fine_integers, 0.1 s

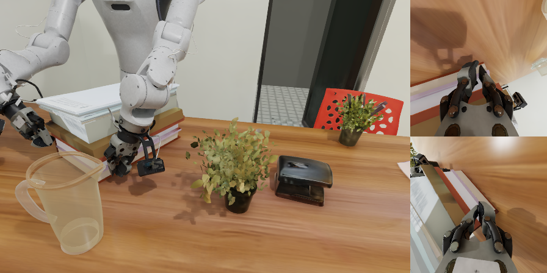R 521 -76 71, 13 72 -68, 0 -68 -73, 0. L 572 147 44, 13 -38 -91, 82 -48 32, 0. Camera 1110 466 498, -86 -12 -50, -16 99 4
52071,-7575,7135,-23198,713,-1488,0,57243,14673,4438,23987,13005,-953,0

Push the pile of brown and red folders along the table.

51004,-7474,6839,-23203,588,-1338,0,56785,12957,4824,24028,12547,-1350,0
